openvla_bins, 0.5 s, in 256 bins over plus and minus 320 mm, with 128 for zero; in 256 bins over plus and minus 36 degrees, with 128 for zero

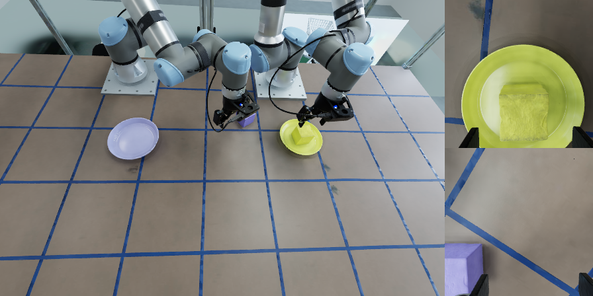R 31 -106 786, -6 45 89, -81 50 -30, 87. L 347 -91 774, -6 51 86, -99 9 -12, 87. Camera 708, 6 -50 -86

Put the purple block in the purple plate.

145 113 137 121 123 120 255 128 128 128 128 128 128 255
